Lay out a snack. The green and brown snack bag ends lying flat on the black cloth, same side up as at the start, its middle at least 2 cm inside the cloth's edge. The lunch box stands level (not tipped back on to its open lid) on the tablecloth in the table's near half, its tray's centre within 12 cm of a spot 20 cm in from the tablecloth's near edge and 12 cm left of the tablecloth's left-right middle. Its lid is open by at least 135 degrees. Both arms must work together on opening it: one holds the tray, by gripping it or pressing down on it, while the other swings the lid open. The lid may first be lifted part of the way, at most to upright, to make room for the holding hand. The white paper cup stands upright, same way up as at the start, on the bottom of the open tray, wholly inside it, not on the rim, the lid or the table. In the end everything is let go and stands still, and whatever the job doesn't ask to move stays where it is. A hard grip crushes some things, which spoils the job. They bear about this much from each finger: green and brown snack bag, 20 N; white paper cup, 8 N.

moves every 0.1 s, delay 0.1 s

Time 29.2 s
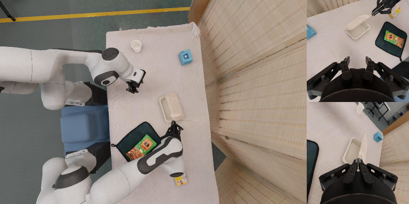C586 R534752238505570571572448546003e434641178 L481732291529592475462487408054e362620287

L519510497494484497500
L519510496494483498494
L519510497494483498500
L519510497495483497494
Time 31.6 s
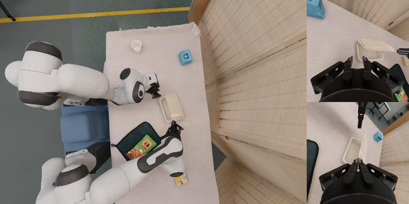C586 R534752238505570571572448546003e434641179 L511757285553583482523466409035e407629284

hold
L506513495500498500500
L513525490500496500500
L512523492
L513519494501498500500
L512515497500498499500
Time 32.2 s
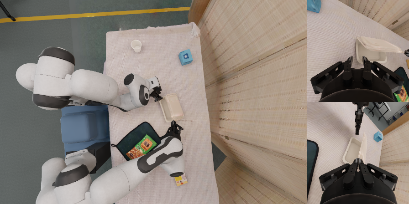C586 R534752238505570571572448546003e434641179 L514766282553584485527466410035e415634282

L511518494
L510519495500499500500
L509511499
L509510499
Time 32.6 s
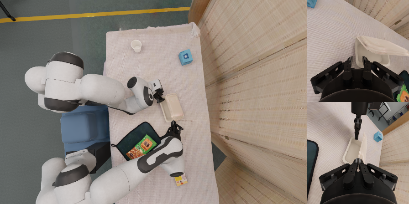C586 R534752238505570571572448546003e434641179 L518772280553583485529466410035e421639279

L506509498
L505507499
L505505500
L505507500
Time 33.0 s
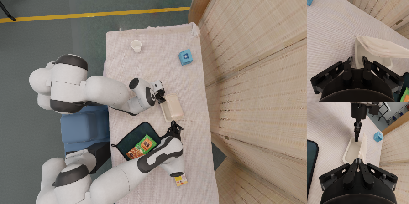C586 R534752238505570571572448546003e434641179 L520775279554583486529466411035e424641278

L505508499
L505507499
L505505500
L503503500500499500465
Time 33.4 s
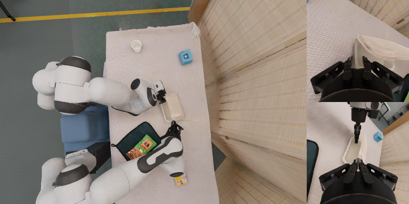C586 R534752238505570571572448546003e434641179 L522778279554583486529466411035e426643277

L501502500500499500465
L500500500500500500469
L500501501500500500478
L500501502500500500487
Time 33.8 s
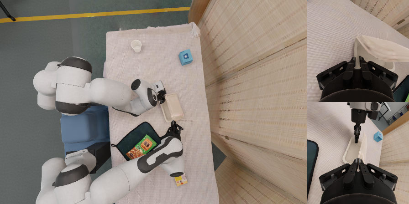C586 R534752238506570571572448546003e434641179 L522778279554583486530466411009e426644277

L500501500500501500495
hold
hold
hold
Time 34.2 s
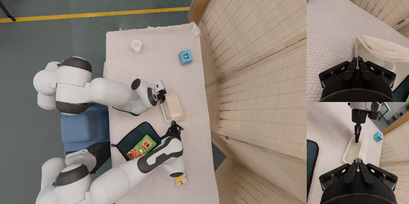C586 R534752238505570571572448546003e434641179 L523778279554583486529466411004e426644277

hold
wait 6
R494497500500501500515 L495497500
R488493500500501500515 L489493500
R487491506503496494524 L487491501
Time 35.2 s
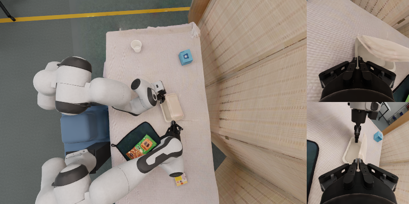C586 R533751238506570571572448545009e433641179 L521778279553583485528466410004e426643277

R490491510507491488516 L491491503500500499496
R493495510508490486519 L497491505
R492496508508490487511 L496491504
R490493510507491487520 L492491503
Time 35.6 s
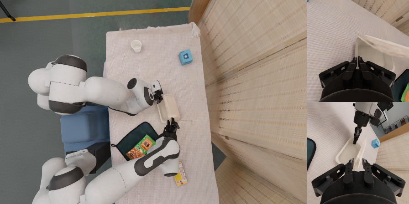C586 R529749242508563577556433549034e431638178 L516776279553584484527466410004e422640278

R488493511507491486512 L490491503500500499496
R477495510507491486522 L482493504
R469495510508491486514 L474493505499501499496
R465496509507492487523 L469495504499502499496
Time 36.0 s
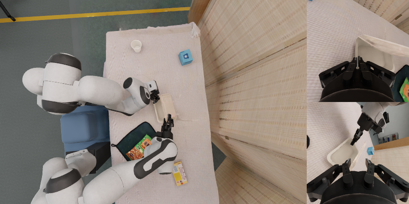C586 R522747247509554584534419548054e429637177 L509775279552584484525467409004e418637278

R466495509507494487517 L469495504499502499496
R476496506505496491509 L480495504
R474495505504496492511 L479495503500500498496
R471493506505495490510 L474495503500501498496
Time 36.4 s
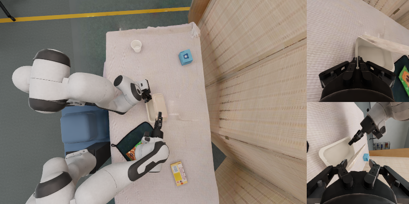C586 R509747250509546588516412544075e424633176 L496774279551584481521466408004e411631279

R469494507505496491507 L471496504
R470495503503500495500 L472495504499501499496
R472491501 L473495504500502499496
R466490501501503499500 L468497503
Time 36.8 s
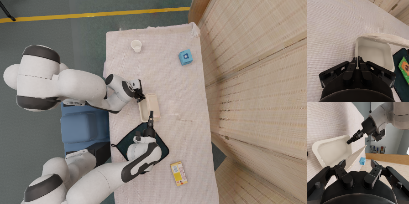C586 R497745253510541591506409541084e418629175 L483774280551584479518467407004e404628281

R479493501 L482496503
R481495501500502499500 L483496503499500499496
R479494501500502500500 L478497503500502499496
R467493500501503500500 L465498503499502499496
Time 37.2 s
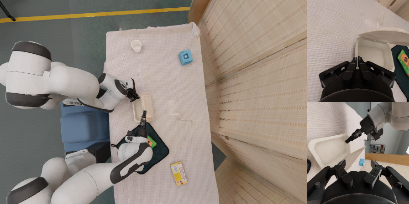C586 R487743253513541590507409541084e409625174 L472775280550584478515467407004e398625283

R478493500 L481496503
R491498501501502499500 L486504503500500499496
R497503502501503499500 L483512503500501499496
R494503503 L481512503
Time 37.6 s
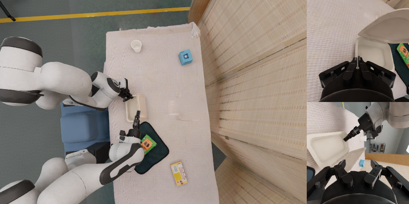C586 R478742253516541590508409540084e402623174 L461776280549584476511467406004e393623285

R509498504 L493504504
R529491504 L501499504
R539495505 L502499503
R537503505 L502499503
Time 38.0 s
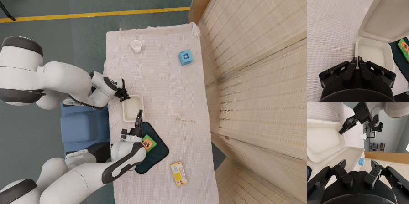C586 R484741255518541590508409540084e405624174 L457779280550583475510465407004e394623286

R523503503 L502499503
R521505503 L502499503
R519506503 L502499503
R523509503 L502499503
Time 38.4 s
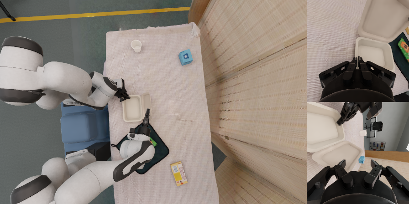C586 R494744256518541590508409540084e413627176 L457779281550583475510465407004e394623286

R518507502 L502499502
R511504501
R508504501
R508506501
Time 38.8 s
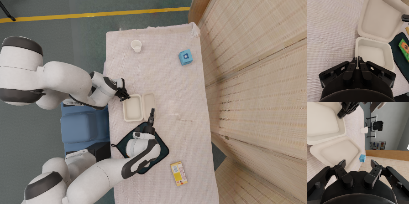C586 R501747257518541590508409540084e420631177 L457778281550583475511466407004e394623286

R508505501
R507503501
R506503501
R506504500
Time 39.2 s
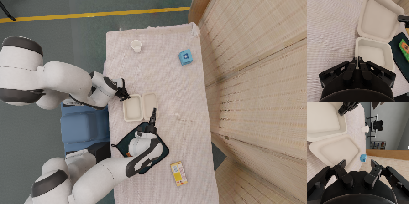C586 R503750257518541590508409540084e423633178 L457778281550583476511466407004e394623286

R507504500
R505500500
R502498501
R500498500
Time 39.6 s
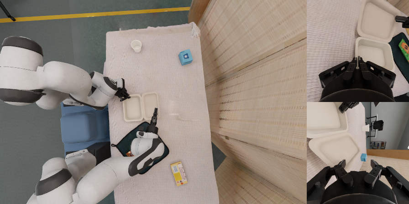C586 R505752257518541590508409540084e425634178 L457778281550583476511466407004e394623286

R500498500
R500498500
R500498500
hold
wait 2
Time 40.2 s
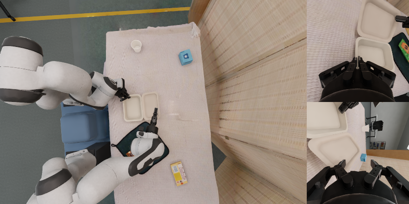C586 R505751257517540590508409540084e425634178 L457778281550583476511466407004e394623286

hold
hold
R486497497499500500485
R471495495499500500485
R461492494499500500489
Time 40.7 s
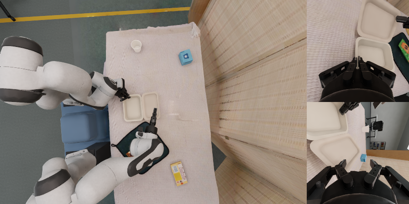C586 R502751257517541590508409540076e423633178 L457778281550583476511466407004e394623286

R478495497
R483504494498501500484
R479511490496501501484
R469512488496501501487
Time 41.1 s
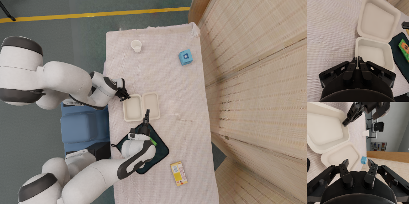C586 R491750254517543589509410542061e415628177 L457778281550583476511466407004e394623286

R470508488496500500480
R472510488496500500483
R472513488496501501487
R471512488496501501479
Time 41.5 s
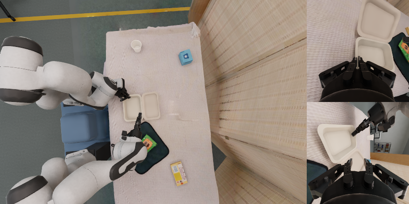C586 R478755248516549586510413548038e409626176 L457778281550583476511466407004e394623286

R471511487495500500483
R472510488495500500487
R473512488496501500480
R474512489496501501485
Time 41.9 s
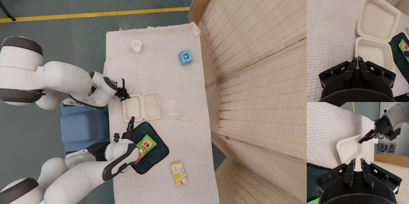C586 R466760243515554582510416553017e404624175 L457778281550583476511466407004e394623286

R477512489496501501488
R486506494
R492509498
R496513499
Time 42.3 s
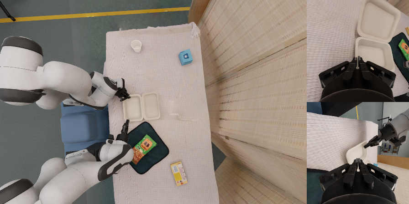C586 R457764239515558580512419557003e402623175 L457778281550583476511466407004e394623286

R496515498
R499511499499500500490
R501507500
R501507501
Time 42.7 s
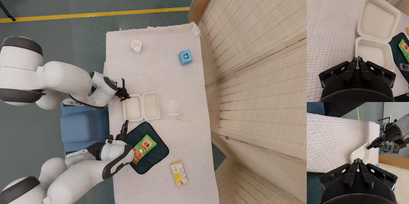C586 R456769238515558580512419557002e406625176 L457778281550583476511466407004e394623286

R500509501
R501510500
R502509501
R502506500
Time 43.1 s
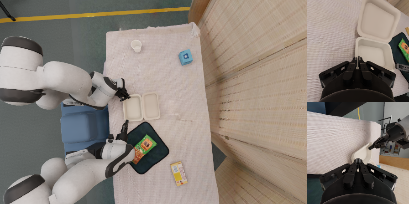C586 R456772238515559579512419558002e409626177 L457778281550583476511466407004e394623286

R501502501
hold
hold
hold
L499500500500500500514
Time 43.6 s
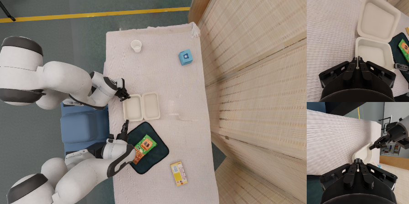C586 R456773239515559580512419558002e411626177 L457778281550583476511466407004e394623286

L499499501500500500509
L498498501500500500521
L500496501500500500513
L489478507500500500521
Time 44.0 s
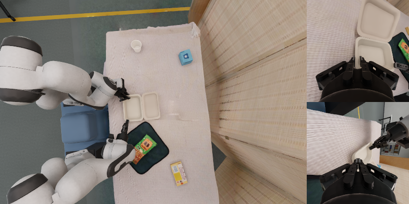C586 R456773239515559579512419558002e411626178 L457778281550583476511466407020e390623287

L477461513500500500513
L478455529502498498519
L486465540504497497513
L498483542505496498512
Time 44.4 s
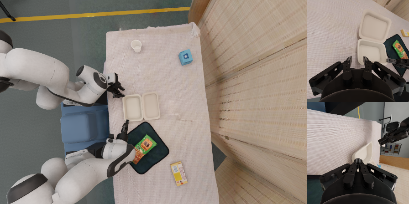C586 R456773239515559579512419558002e411626178 L449764290552583478513468406043e368620294

L503491536505496499506
L503493533505496499500
L503495522503498499500
L503494523503498498506
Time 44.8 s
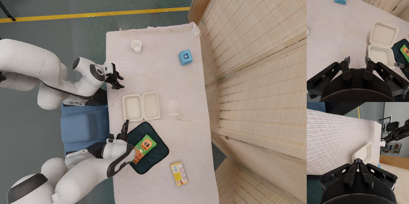C586 R456773239515559579512419558002e411626178 L450760304554583487517474405052e360620297

L503493529504497498506e495502508
L504490539506496497500e494502508
L503493524504498498500
L502495521503498499506
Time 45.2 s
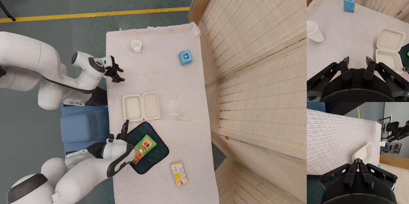C586 R456773239515559579512419558002e411626178 L451757316557582494521479404058e359621299

L502493528504497499506
L504490539505496498500
L503495524503498499500
L502496522503498499506
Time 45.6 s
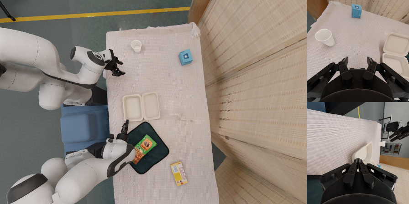C586 R456773239515559579512419558002e411626178 L451754328559581501524484404064e358621299

L503494529504497499506
L504490540506496498500
L502495524504498499500
L502496521503498499506
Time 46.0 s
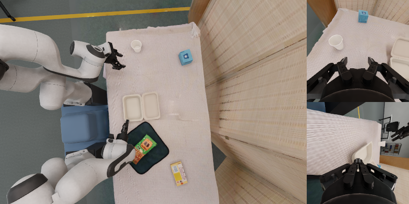C586 R456773239515559579512419558002e411626178 L452751339560580508528489405070e359621299

L503494528504497498506
L504490540506495497500
L502495525503497498500
L503497522503498499507
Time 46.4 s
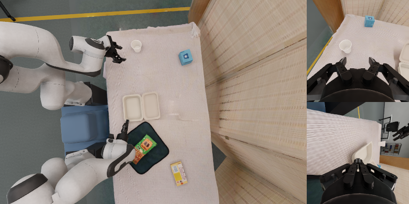C586 R456773239515559579512419558002e411626178 L453748351561577516532494406076e362620299

L504496528504497499507
L504494536505496498500
L503497525503498499500
L504506513
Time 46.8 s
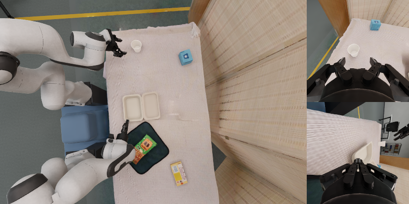C586 R456773239515559579512419558002e411626178 L454747362562575522536498407083e367620299

L505511509501499500500
L506514509
L505509509
L504506507501500499500
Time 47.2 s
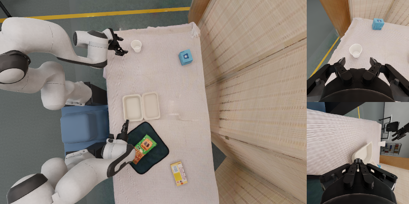C586 R456773239515559579512419558002e411626178 L455751365561575523536499407083e375621300

L503505506
L503506506
L503506506501499500500
L503506506
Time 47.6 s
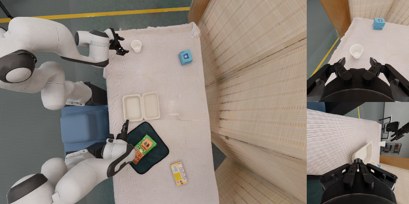C586 R456773239515559579512419558002e411626178 L456753367562575523536499407083e379621301

L503505505
L502502504
L500500503
L500499502
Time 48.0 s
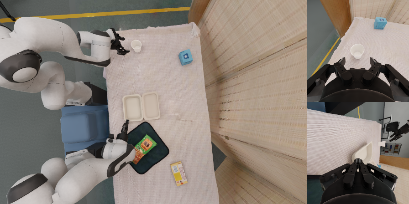C586 R456773239515559579512419558002e411626178 L457755368562575524537500407083e382622301

hold
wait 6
L506513502
L513526505
L516536507
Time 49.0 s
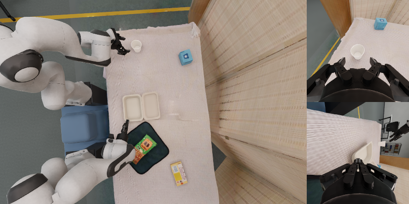C586 R456773239515559579512419558002e411626178 L459757369562574524537499407083e386623302

L517534507
L515525507
L513521506
L509513504
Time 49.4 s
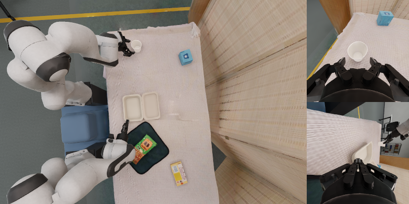C586 R456773239515559579512419558002e411626178 L465770371562575524537500407083e404629304

L508510503
L508509504
L508511504
L505509502
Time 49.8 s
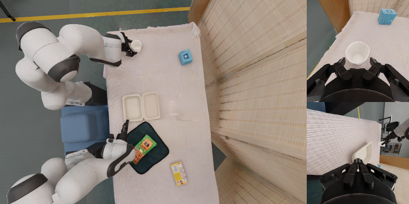C586 R456773239515559579512419558002e411626178 L468775373562574524537500407083e410632304

L504505502
L504504502
L505506502
L505507502
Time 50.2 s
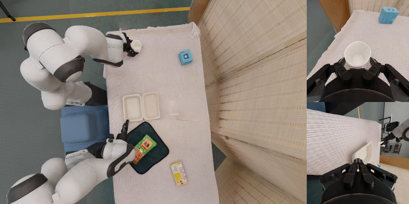C586 R456773239515559579512419558002e411626178 L470777373562574524537500407083e413634305

L505506502
L504505502
L502504501500500500474
L500502501500500500474
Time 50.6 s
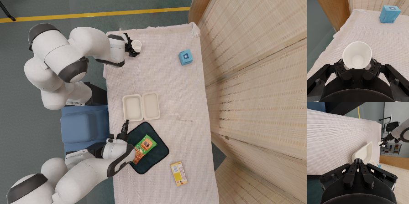C586 R456773239515559579512419558002e411626178 L472779374562574524537500407082e416636305

L499502500500500500478
L499502500500500500487
L499502500
hold
